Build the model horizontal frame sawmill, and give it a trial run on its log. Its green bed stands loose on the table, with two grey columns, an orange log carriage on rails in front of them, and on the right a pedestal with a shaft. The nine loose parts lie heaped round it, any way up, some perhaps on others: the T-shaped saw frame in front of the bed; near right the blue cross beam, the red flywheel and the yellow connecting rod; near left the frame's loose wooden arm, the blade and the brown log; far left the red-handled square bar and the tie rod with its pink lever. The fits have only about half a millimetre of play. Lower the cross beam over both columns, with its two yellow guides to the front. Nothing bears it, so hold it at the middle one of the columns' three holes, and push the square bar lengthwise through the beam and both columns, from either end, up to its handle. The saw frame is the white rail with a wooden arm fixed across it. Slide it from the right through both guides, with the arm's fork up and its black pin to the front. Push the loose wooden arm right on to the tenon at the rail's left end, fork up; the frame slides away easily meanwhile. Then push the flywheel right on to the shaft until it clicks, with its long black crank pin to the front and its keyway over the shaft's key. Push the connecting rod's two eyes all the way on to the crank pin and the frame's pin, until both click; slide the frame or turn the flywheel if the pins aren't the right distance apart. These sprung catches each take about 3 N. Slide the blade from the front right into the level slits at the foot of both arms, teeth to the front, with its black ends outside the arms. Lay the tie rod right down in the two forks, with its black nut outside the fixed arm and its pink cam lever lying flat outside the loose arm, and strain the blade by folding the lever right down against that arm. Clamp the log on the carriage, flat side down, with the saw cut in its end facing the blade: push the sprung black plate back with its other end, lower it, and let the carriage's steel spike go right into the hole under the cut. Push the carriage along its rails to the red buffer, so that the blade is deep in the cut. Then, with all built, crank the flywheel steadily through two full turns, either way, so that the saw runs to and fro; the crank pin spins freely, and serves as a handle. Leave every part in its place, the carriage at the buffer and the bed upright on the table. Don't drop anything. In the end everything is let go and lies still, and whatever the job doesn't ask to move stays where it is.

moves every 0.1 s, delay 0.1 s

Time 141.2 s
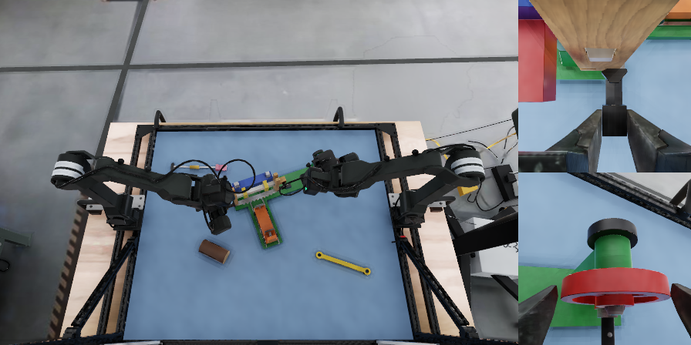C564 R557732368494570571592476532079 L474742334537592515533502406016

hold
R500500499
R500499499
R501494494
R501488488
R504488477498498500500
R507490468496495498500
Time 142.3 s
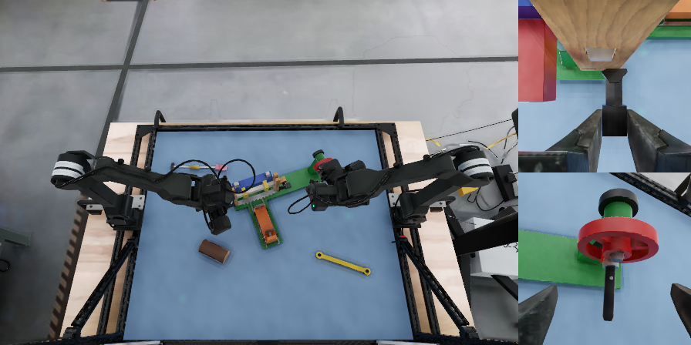C564 R561729353490576564587475543079 L474742334537592515533502406016

R509507472493493496500
R510508469492491496500
R511509468491491495500
R511509468491491495500
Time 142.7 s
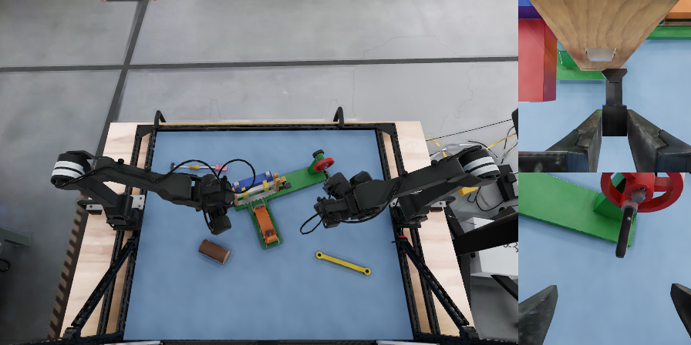C564 R564731343488582556581475553079 L474742334537592515533502406016

R510509466491490495500
R511509468492491495500
R511509469492491495500
R512509466491491495500
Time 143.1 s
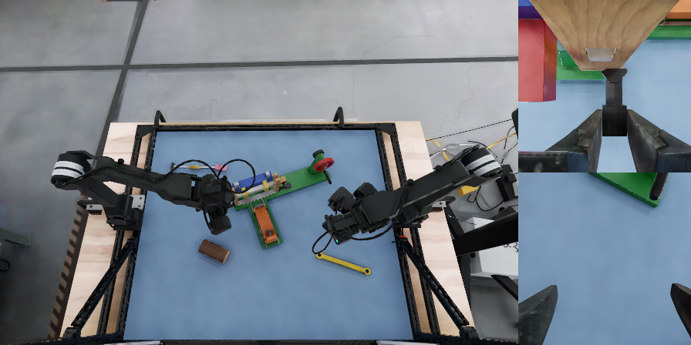C564 R568735330488589545572477566079 L474742334537592515533502406016

R510507471492492496500
R510507472492492496500
R511509469492491495500
R511509468492491495500
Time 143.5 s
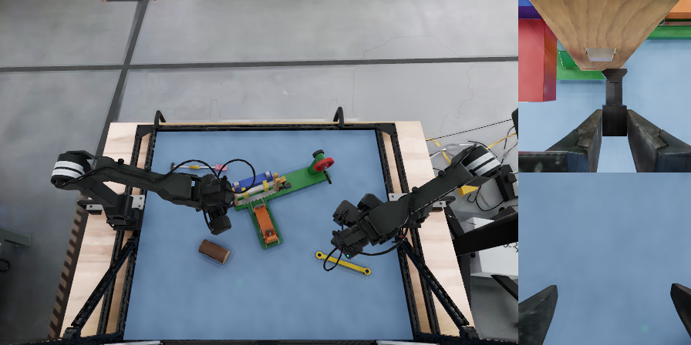C564 R573738316489594531561482578079 L474742334537592515533502406016

R510509468491491495500
R511509467491491495500
R511508468492491495500
R511508470492491495500
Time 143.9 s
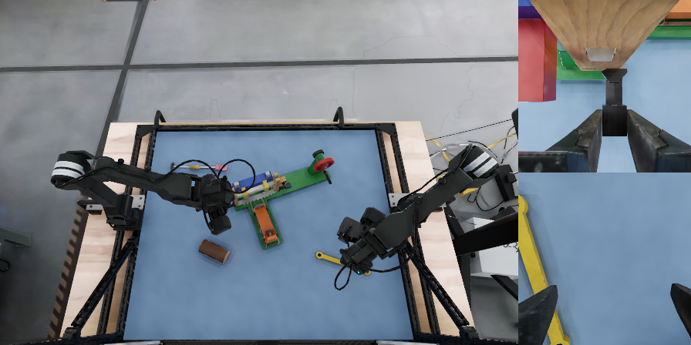C564 R577741305492598520551487585079 L474742334537592515533502406016

R509507472492492496500
R508506476493493496500
R507505481495494497500
R505503488497497498500
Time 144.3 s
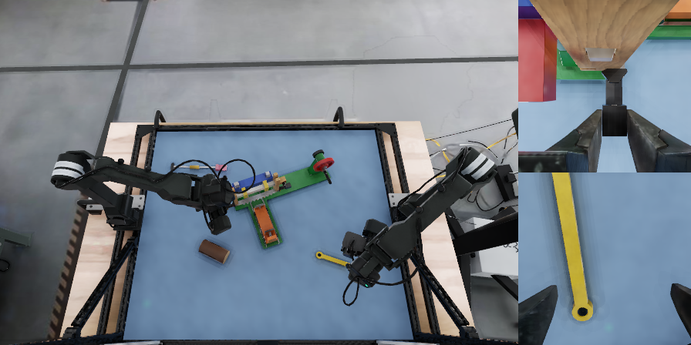C564 R580744294496600508540494591079 L474742334537592515533502406016

R504503490498497498500
R503503491498498498500
R503502491498497499500
R503502492498498499500
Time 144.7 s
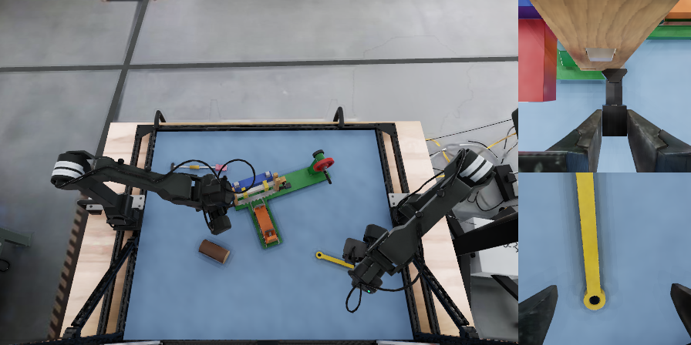C564 R582745290498600505537496593079 L474742334537592515533502406016

R502501494
R502501495499499499500
R501501495499498499500
R502501495
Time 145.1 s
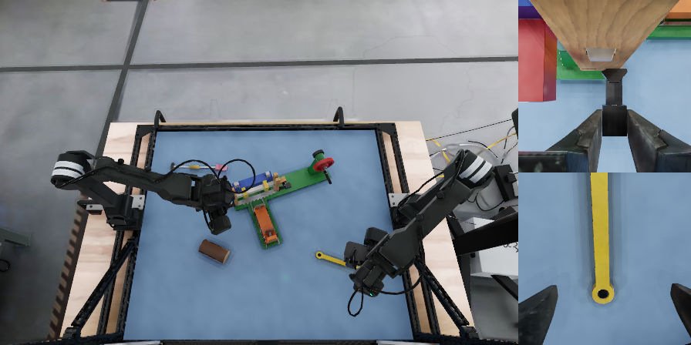C564 R582746288499600504535497594079 L474742334537592515533502406016

R502501495498499499500
R501501497
hold
hold
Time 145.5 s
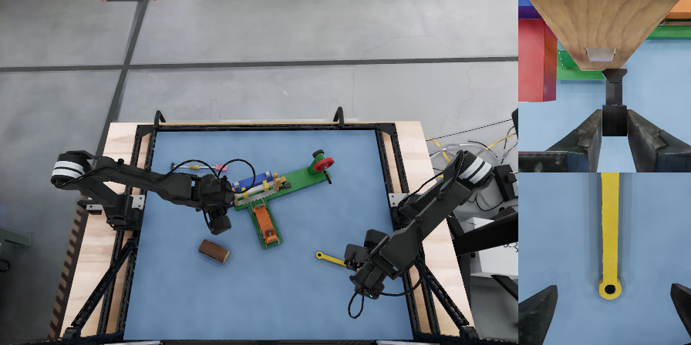C564 R583746287500600501534499594079 L474742334537592515533502406016

hold
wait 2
R501502500500499500460
R500503500500500500460 L500500501
R500505499500500500460 L499500501
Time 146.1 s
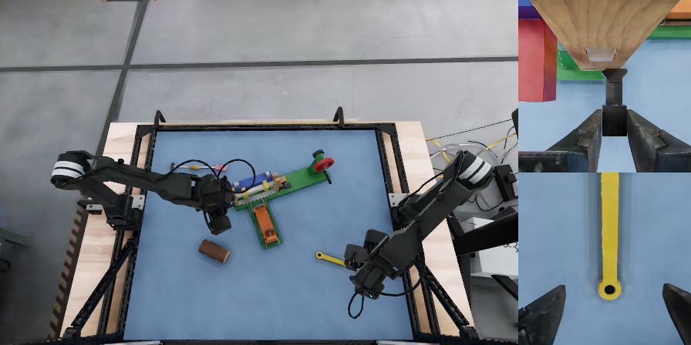C564 R583747287500600501534499594058 L474742334537592515533502406016

R501506499500500500478 L499500501501500500490
R501508500500500500491 L499500502
R500508500 L500500502502501500490
R500507500
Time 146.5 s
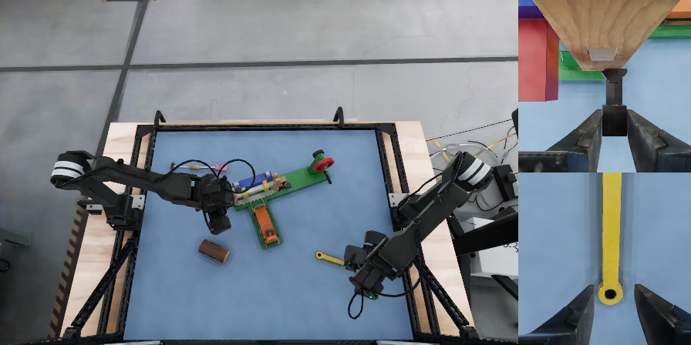C564 R583749287500600502533499594027 L474742334537592515532503405016

R500507499
R500506500
R500506500
R500505500
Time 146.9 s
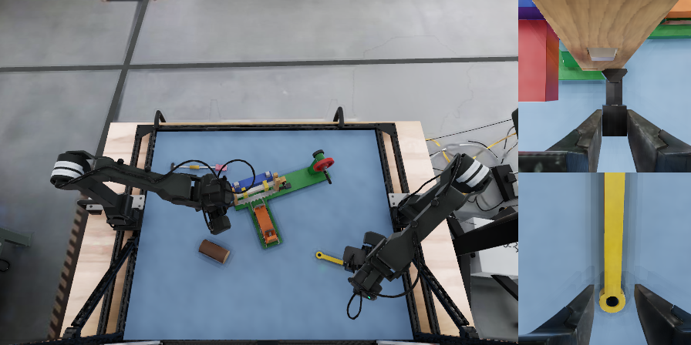C564 R583752287500600501533499594027 L474742334537592516532503405016

R500505500
R500504500
R501504501
R501503501
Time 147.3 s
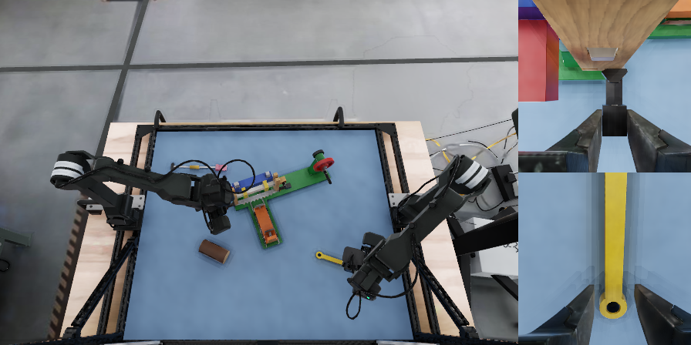C564 R583754287500600501533499594027 L474742334537591516532503405016

R500503500
R500503500
R500503500
R500502500
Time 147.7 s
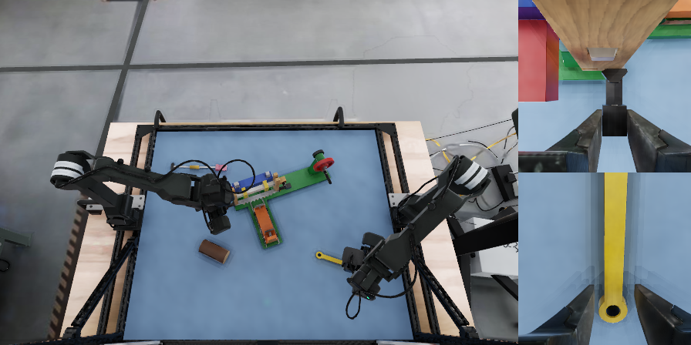C564 R583755287500600502533498594027 L474742334537591516532504405016

R500502500
R500503500
R501503501
R501503501
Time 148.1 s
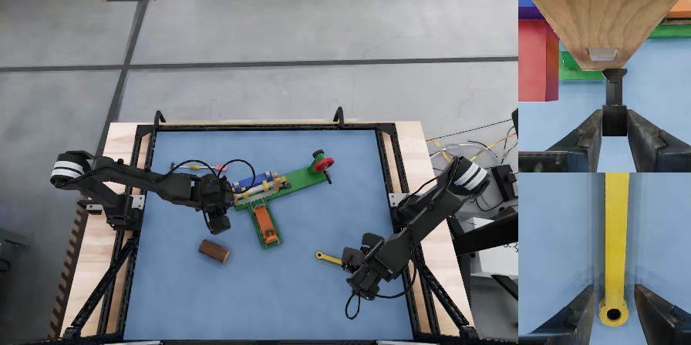C564 R583755287500600502533499594027 L474742334537591516532504405016

R500503500
R500503500
R500503500
hold
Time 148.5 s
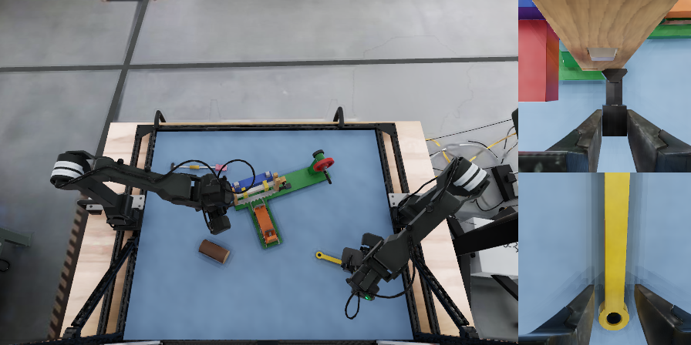C564 R583756287500600501533499594027 L474742334537591516532504405016

hold
hold
hold
R500500500500500500473 L499500500500500500514
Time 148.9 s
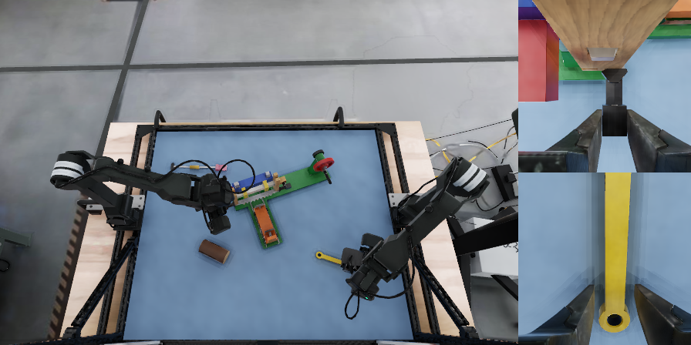C564 R583757287500600501533499594027 L474742334537591516532504405016

R500500500500500499473 L500500500500500500513
R500500500500500500485 L500500500500500500511
R500500500500500500489
R501500501500500500489
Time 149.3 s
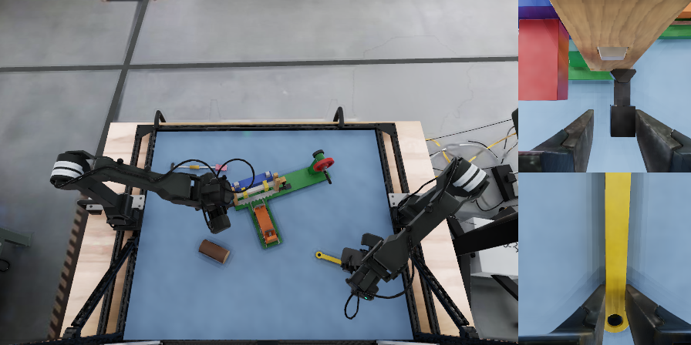C564 R583757287500600502533498594012 L474742335537591517533505406027

R501500500500500500489
hold
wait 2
R500498500 L498497500
R500497500 L497492499
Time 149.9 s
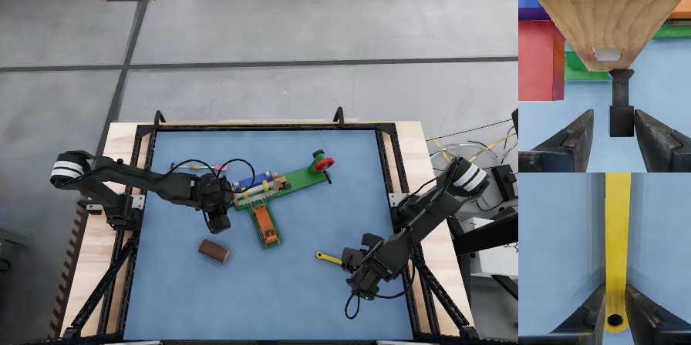C564 R583757287500600502533498594013 L473742335537591517532504405027

R499492500 L495489498
R500489500 L494487498
R500487500 L494486498
R500487499 L494486498
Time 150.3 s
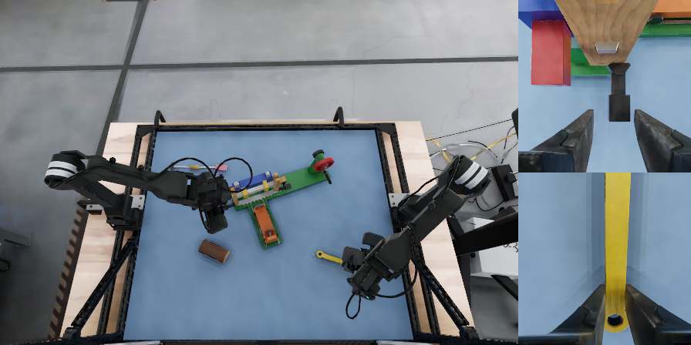C564 R583753287500600502534498594013 L471737334537591517532504405027

R500486499 L495488498
R500485500 L495489498
R500485500 L495489498
R500487499 L496490499
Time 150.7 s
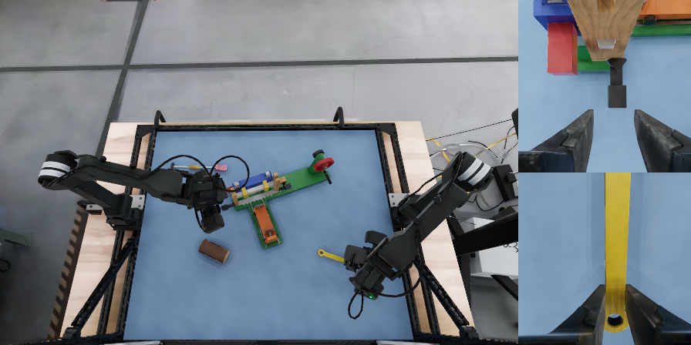C564 R583748287500600502534498594013 L470733333537591517532504405027

R500493499 L498494500
R500498500 L499498500
hold
hold
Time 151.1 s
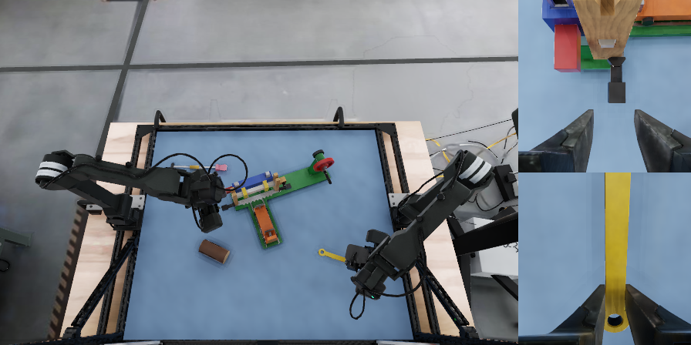C564 R583746287500600502533498594013 L469731333537591517532504405027

hold
L501503500
L502507500
L504509501
L504510501
L504509501
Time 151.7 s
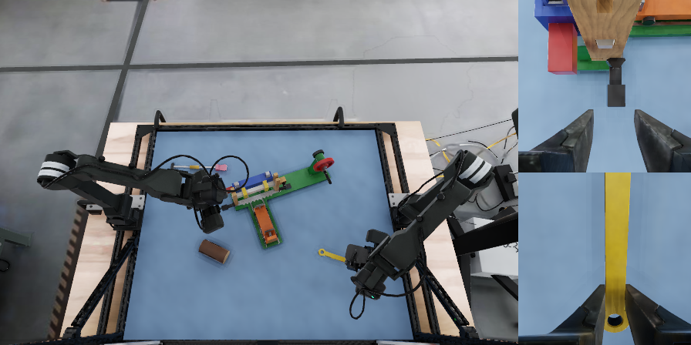C564 R583746287500600502534498594013 L470733333537591517532504405027

L503506500
L502506500
L502506500
L503506500
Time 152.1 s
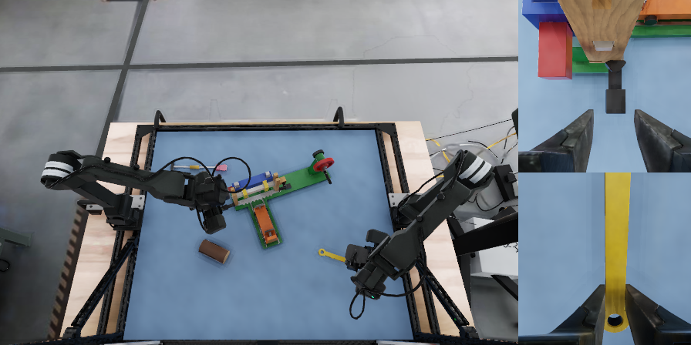C564 R583746287500600502534498594013 L471736333537591517532504405027

L503506501
L502504501
L501503501499500500500
L501504500
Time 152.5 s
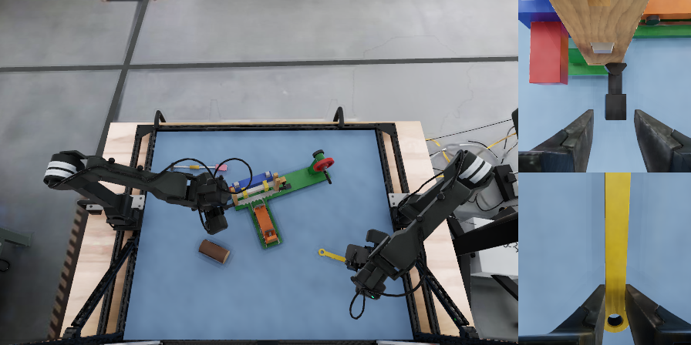C564 R583746287500600502534498594013 L472738334537591517532504405027

L501505500
L502504500
L502504500
L501504500
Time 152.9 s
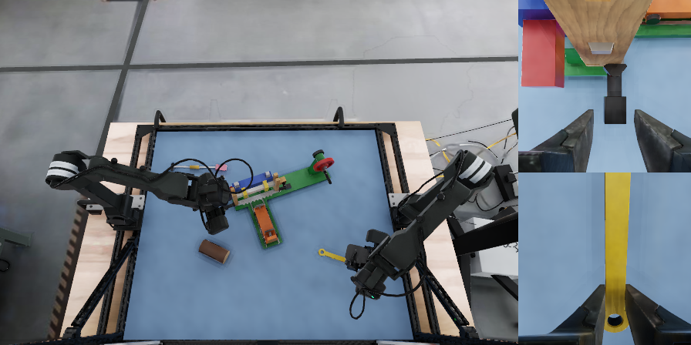C564 R583746287500600502534498594013 L473739334537592516532503405027

L501503500
L501503501
L501502501
L501503500
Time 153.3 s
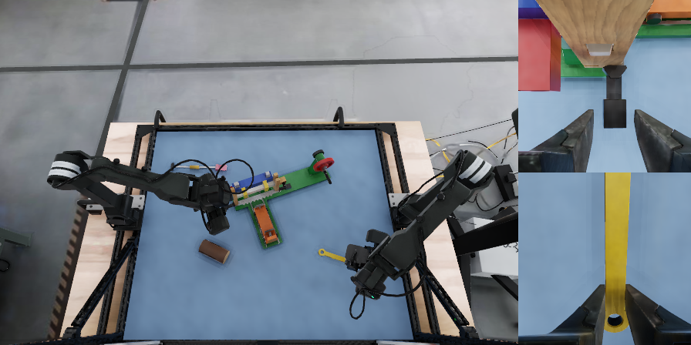C564 R583746287500600502534498594013 L473740334537592516532503405027

L501503500
L501503500
L501502500
L501502501
